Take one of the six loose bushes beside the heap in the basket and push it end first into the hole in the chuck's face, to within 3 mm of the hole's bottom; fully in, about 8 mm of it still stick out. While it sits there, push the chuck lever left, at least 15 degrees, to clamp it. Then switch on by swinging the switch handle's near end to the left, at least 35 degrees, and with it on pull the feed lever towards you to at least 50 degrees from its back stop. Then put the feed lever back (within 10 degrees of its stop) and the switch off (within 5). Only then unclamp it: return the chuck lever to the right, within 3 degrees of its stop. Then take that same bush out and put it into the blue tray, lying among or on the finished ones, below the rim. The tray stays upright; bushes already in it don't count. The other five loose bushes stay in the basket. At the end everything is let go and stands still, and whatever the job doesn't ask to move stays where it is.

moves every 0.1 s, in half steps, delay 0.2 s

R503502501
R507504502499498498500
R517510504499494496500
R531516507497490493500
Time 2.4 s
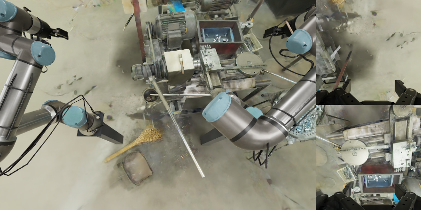C569 R645662402499588547400498502088 L368664407501589546400499503088

R545524510494484490500
R558532511492480486500
R570542513492474484500
R583550515491470482500
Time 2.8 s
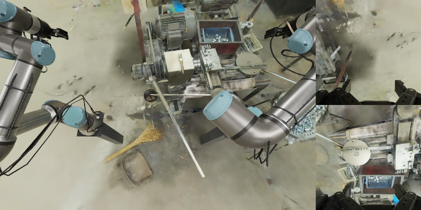C569 R648664403500589546400501498088 L368664407501589546400499503088

R593558513488466481500
R604564513487462479500
R611572510485458478500
R619580507484454476500
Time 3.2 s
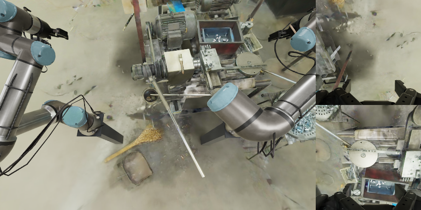C569 R657669405501591542401507486088 L368664407501589546400499503088

R626588502482450477500
R630594496482446475500
R634600490480444478500
R637606482480440478500
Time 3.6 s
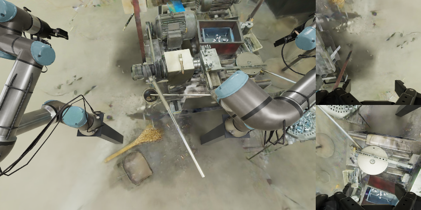C569 R671679406502593536407515467088 L368664407501589546400499503088

R637612476479438478500
R636618470477436481500
R635622462478434483500
R631626455479434485500
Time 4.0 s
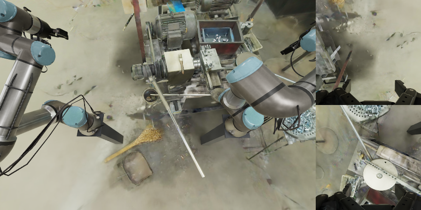C569 R687691404503596529419520444088 L368664407501589546400499503088

R628630447478432487500
R621632442479430489500
R617632437479430491500
R608632431480430493500
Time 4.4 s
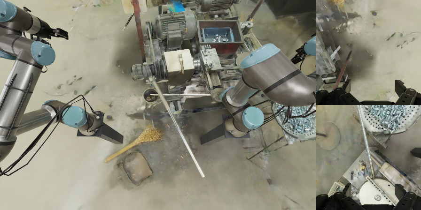C569 R703706399503598521439519423088 L368664407501589546400499503088

R602632427481432495500
R593630425481432497500
R586628423483434500500
R577624422484436502500
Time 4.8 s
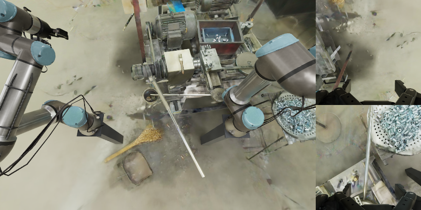C569 R717722391501599513465513407088 L368664407501589546400499503088

R568620422486438503500
R560614423486440503500
R552608424489442504500
R544602427490446506500
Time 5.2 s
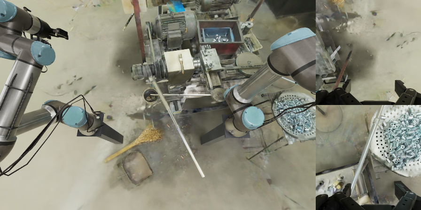C569 R726736382498600506491506401088 L368664407501589546400499503088

R537594431491450506500
R531586436494456507500
R525576443494460507500
R521566451496466506500
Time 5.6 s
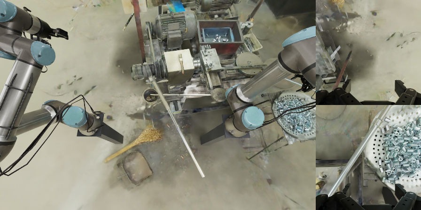C569 R732749374495600501514502401088 L368664407501589546400499503088

R515554457495472504500
R513542467497478503500
R508530476497484503500
R505520485499490503500
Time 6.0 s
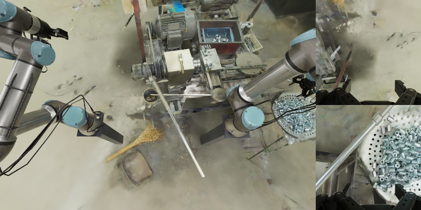C569 R735757367493600498529501404088 L368664407501589546400499503088

R503512490498494501500
R502508495
R501504497
hold
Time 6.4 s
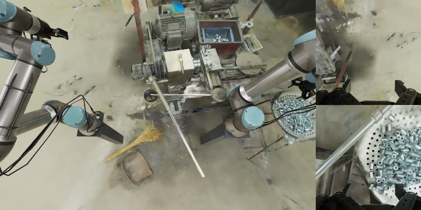C569 R735760365492600497534500406088 L368664407501589546400499503088

hold
hold
R500514500500498500460
R500526500500494500460
R500534500500494500460
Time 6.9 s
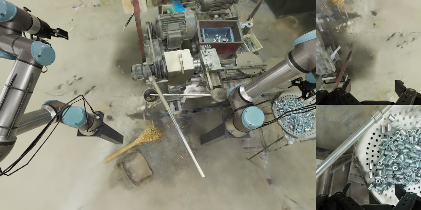C569 R736760365492600497534500406088 L368664407501589546400499503088

R499542503500492500490
R499546503500490500460
R499546503500490500460
R499548503500490500468
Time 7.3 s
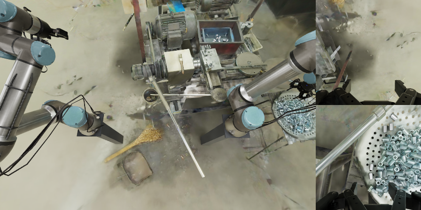C569 R736763365492600497536500407059 L368664407501589546400499503088

R501548502500490500473
R501548502500490500476
R501548502500490500486
R499548503501490502500
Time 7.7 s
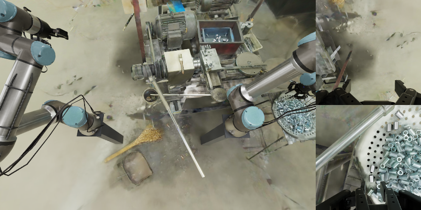C569 R735769365493600496540500408028 L368664407501589546400499503088

R498546501501492502500
R498536501500494500500
R500534500500494500500
R500532500
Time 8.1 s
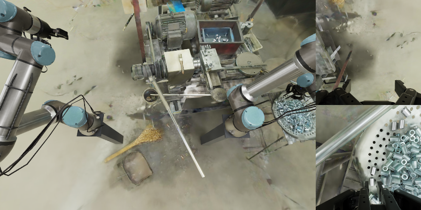C569 R735775366492600496544500410020 L368664407501589546400499503088

R500532500
R500526500
R500524500
R501524502
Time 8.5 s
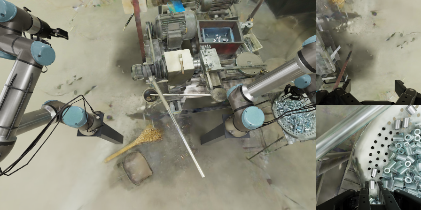C569 R735779366493600496545500411020 L368664407501589546400499503088

R501524502500498500500
R500522500
R500520500
R500518500
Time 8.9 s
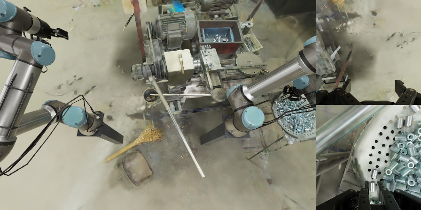C569 R735782366493600496546500411020 L368664407501589546400499503088

R500518500
R500516500
R500516500
R500514500
